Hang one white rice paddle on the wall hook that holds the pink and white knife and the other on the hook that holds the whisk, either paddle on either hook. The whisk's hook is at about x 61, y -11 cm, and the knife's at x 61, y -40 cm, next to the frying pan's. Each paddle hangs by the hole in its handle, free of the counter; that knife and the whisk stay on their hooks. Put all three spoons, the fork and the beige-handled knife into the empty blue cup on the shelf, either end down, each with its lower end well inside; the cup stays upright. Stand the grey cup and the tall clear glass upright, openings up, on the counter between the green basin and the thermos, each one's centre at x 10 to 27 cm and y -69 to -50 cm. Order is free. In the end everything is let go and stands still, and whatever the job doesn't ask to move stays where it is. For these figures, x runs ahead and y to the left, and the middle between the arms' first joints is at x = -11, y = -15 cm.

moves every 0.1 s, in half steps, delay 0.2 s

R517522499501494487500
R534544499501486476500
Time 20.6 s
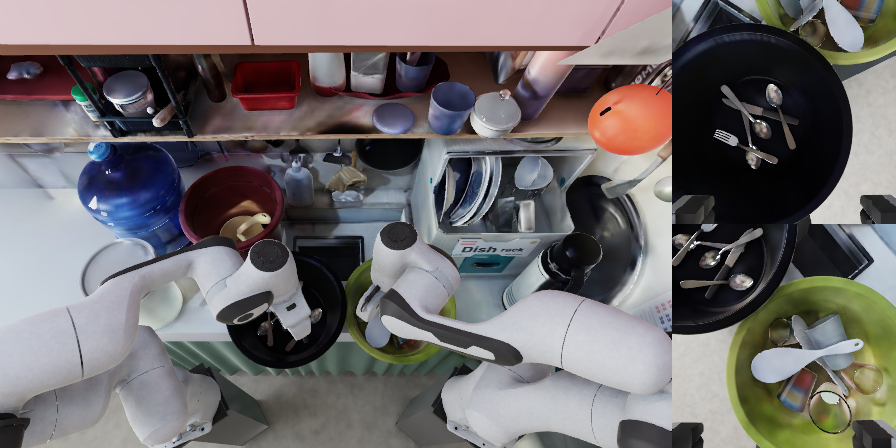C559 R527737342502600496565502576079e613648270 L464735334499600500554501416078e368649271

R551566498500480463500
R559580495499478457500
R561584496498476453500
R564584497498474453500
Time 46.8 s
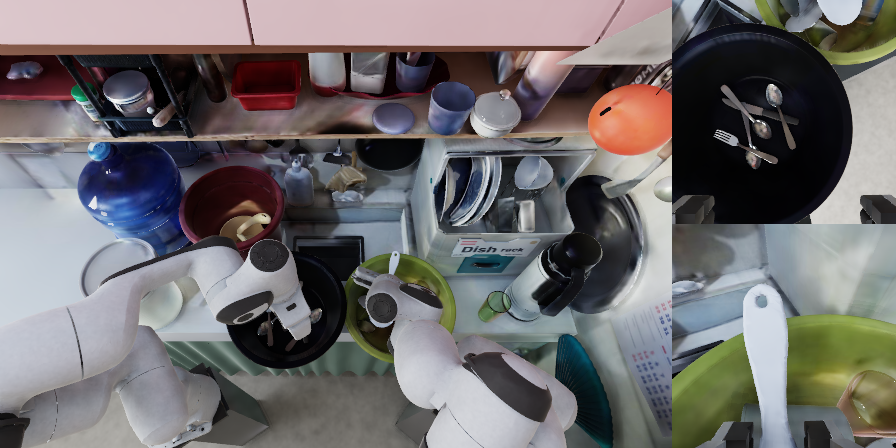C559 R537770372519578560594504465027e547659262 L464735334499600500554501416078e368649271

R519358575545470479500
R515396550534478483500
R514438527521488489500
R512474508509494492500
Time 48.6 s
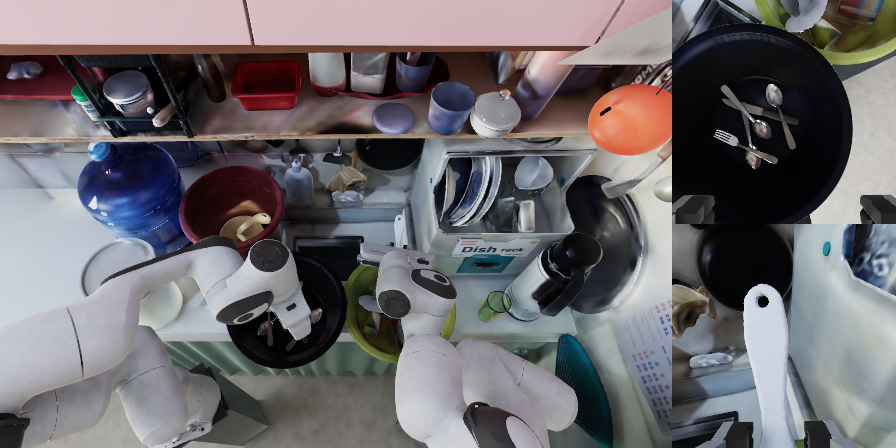C559 R540748384517559579598499480027e544667250 L464735334499600500554501416078e368649271

hold
hold
hold
hold
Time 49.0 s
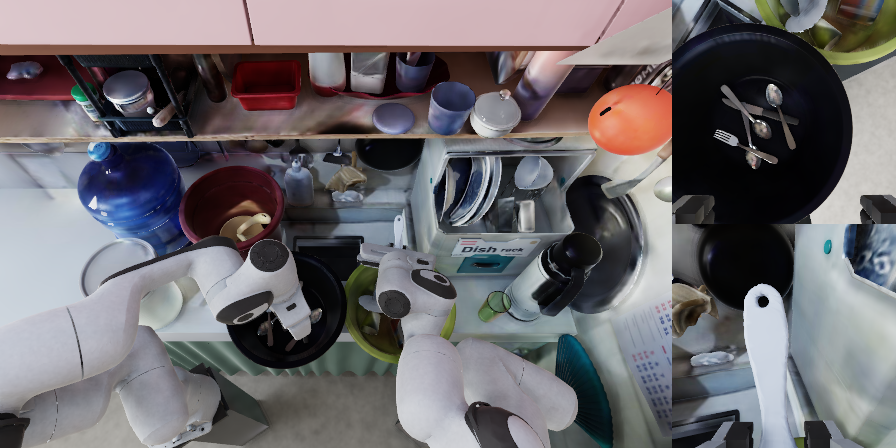C559 R540748384517559579598499480027e544667251 L464735334499600500554501416078e368649271

hold
R496482526506506498500 L488498514
R491466551512512497500 L476496525
R488452570516518496500 L467494536
R487442588519524494500 L458492544
R485440593521526493500 L454488546
R484442589521526493500 L453488544
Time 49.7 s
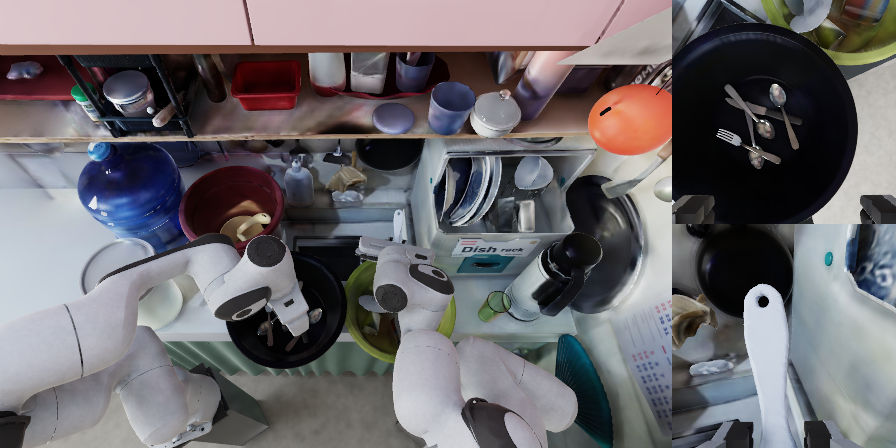C559 R539743390520557580597500476027e542668253 L462735337499600500555500416078e368649271

R481444588521526493500 L453486542
R481444588524528494500 L453486542
R482446586524528494500 L454486541
R481446588524528494500 L455484543
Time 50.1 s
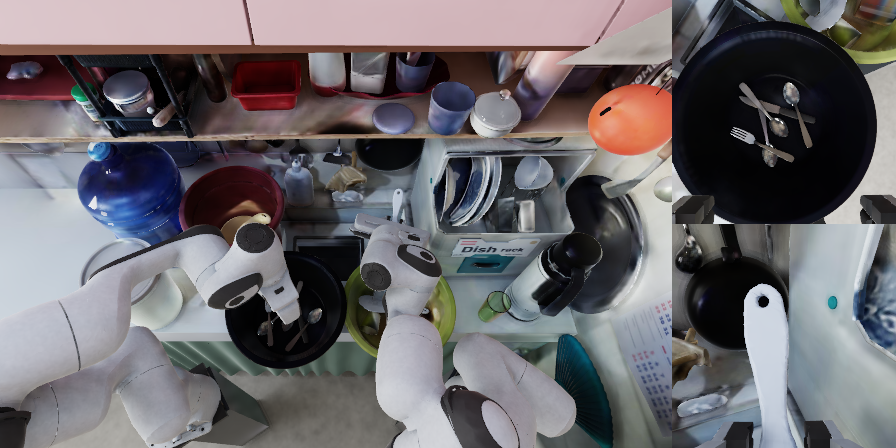C559 R537735402529550581594500466027e535670259 L456734344499600500555500416078e367649270

R481446588523528492500 L453484544
R482450586523526492500 L455484543
R481450588523528492500 L455482543
R481452588524528494500 L454482546
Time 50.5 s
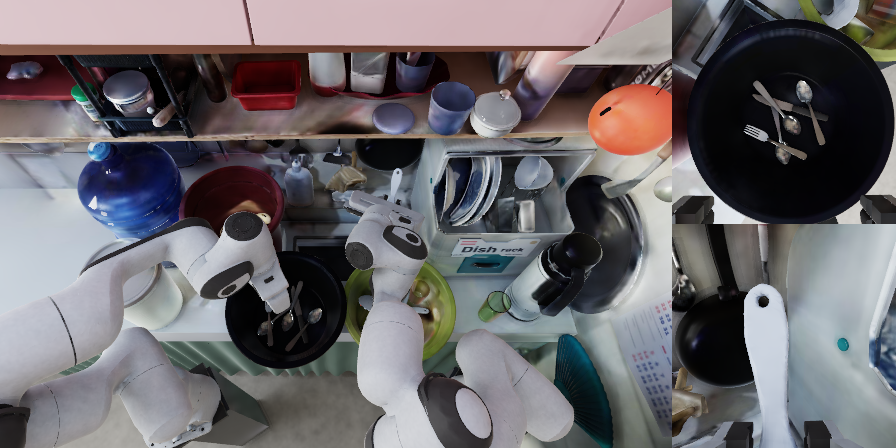C559 R535726413539542582590502457027e529674265 L450733349500600500555500416078e367650269

R480456587524528494500 L455484543
R478456587523526492500 L456484545
R478458587523526492500 L456484545
R479462585521526493500 L459486541
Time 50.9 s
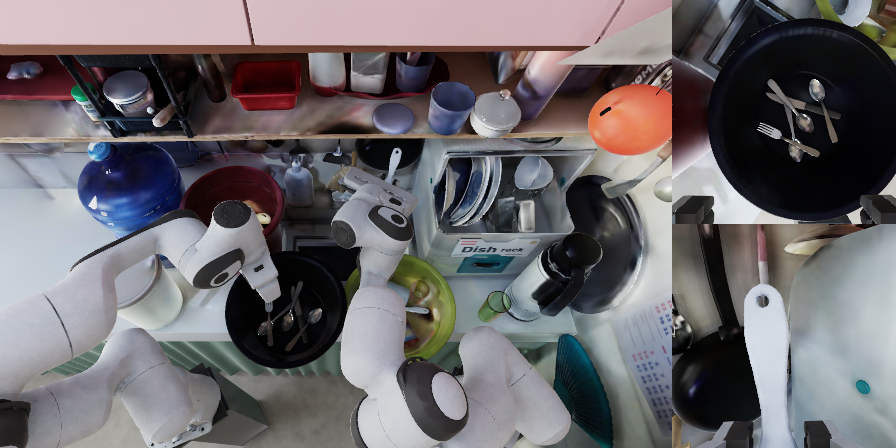C559 R533717424548535581585504448027e523678272 L445732355500600500555500416078e367650269

R484476565517522495500 L468488533
R486484558516520496500 L471490530
R486490549514518496500 L477492527
R486494545514516496500 L477492527
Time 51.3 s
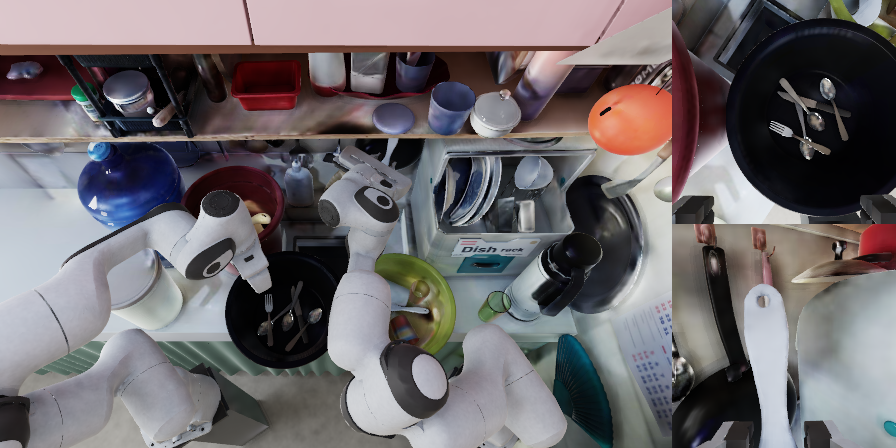C559 R532710434555528578581506441027e519682280 L440730360501600500555500416078e367650268

R488496542514514496500e470552541 L478494525
R490500537512514497500 L480494524
R493504534510512498500 L483494520
R494508531509512496500 L484494520
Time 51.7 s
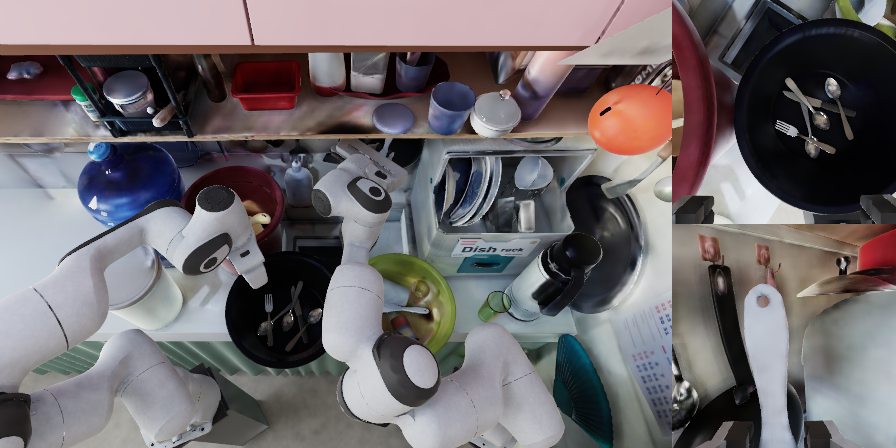C559 R530706438559525577578508438027e517685284 L438730362501600500555500416078e367650269

R493510529507512497500 L484494518
R493510529507512497500 L484494518
R492512527508510499500 L484494518
R495514524508508499500 L487494514
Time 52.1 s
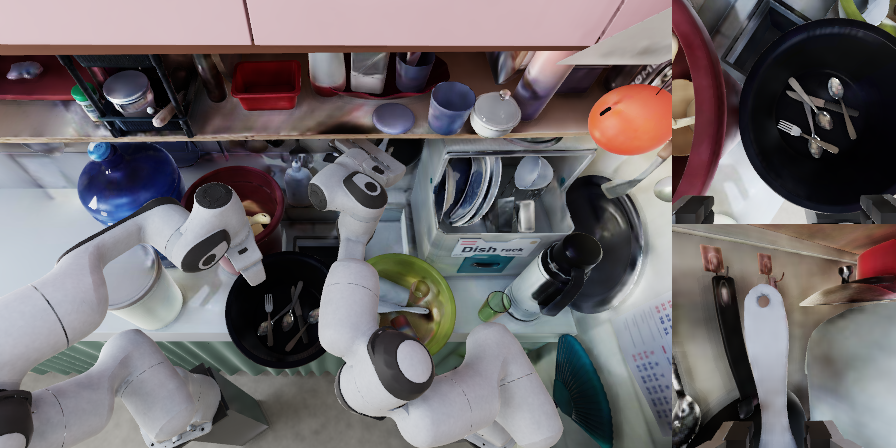C559 R530704441561523576577508436027e516686287 L437730363501600500555500416078e368650269

R497518519506508499500 L488496512
R497522514506508498500 L489496511
R497522512504508498500 L491496508
R497522512504508500500 L491496508
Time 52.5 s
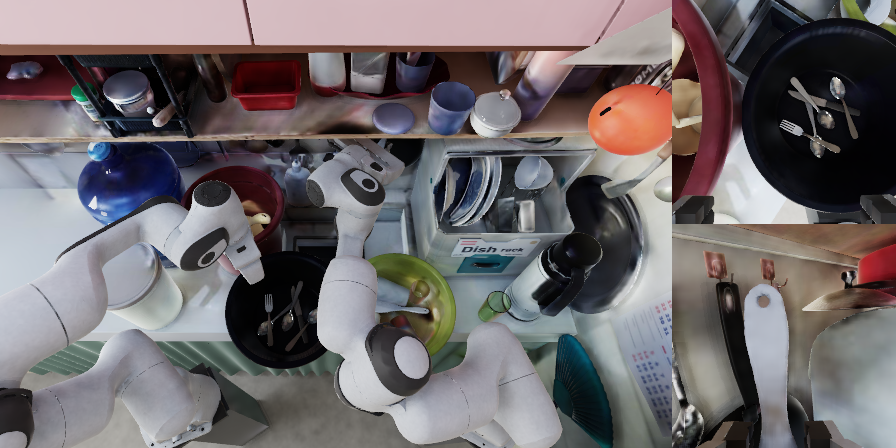C559 R529703442562521576576509436027e515687289 L437729364501600500555500416078e368649269

R497522512504506500500 L492496508
R498520512504506498500 L494498507
R499512509 L497500503
R500504504
